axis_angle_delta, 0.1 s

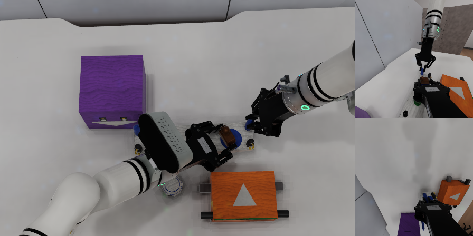R 423 -84 77, 1 42 -91, -100 3 1, 13. L 396 -26 71, 39 -74 -54, -90 -44 -3, 40. Camera 162 78 931, 31 -2 -95, -8 -100 0

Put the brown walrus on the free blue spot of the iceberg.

right position: 0.0 0.0 0.0; gripper: 0.0
left position: 0.1 -0.6 -0.3; rotation: -0.89 0.10 0.45 3.3; gripper: 0.0
